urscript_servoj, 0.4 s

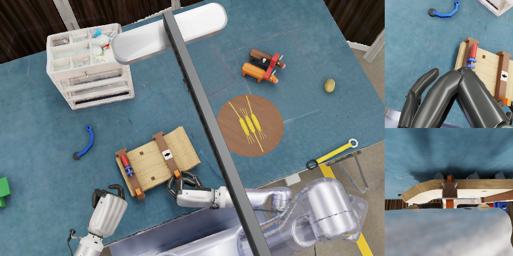R joints -7 -124 40 -66 157 52 -55, 274 -5 64, 86 11 -50, -13 99 1, 24, tips -13 98 111, -31 115 141, -31 74 86, -43 74 67, -58 71 57. L joints -24 -91 25 -87 105 99 86, 277 200 150, 61 -6 -79, 32 -89 32, 27, tips 20 96 117, 44 114 141, 34 77 77, 47 83 63, 62 81 51. Camera -24 59 1262, 33 -12 -94, -35 -94 0
servoj([-0.1155, -2.1648, 0.7049, -1.1542, 2.7388, 0.9082, -0.9528]) # right
rq_move(190) # right
set_thumb([-0.013, 0.098, 0.111]) # right
set_index([-0.031, 0.115, 0.141]) # right
set_middle([-0.031, 0.074, 0.086]) # right
set_ring([-0.043, 0.074, 0.067]) # right
set_little([-0.058, 0.071, 0.057]) # right
servoj([-0.4264, -1.5875, 0.4388, -1.5169, 1.8250, 1.7231, 1.5087]) # left
rq_move(183) # left
set_thumb([0.020, 0.096, 0.117]) # left
set_index([0.044, 0.114, 0.141]) # left
set_middle([0.034, 0.077, 0.077]) # left
set_ring([0.047, 0.083, 0.063]) # left
set_little([0.062, 0.081, 0.051]) # left

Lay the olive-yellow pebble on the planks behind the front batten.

servoj([-0.1642, -2.1393, 0.6751, -1.2197, 2.7301, 0.8977, -0.9569]) # right
rq_move(174) # right
rq_move(172) # left
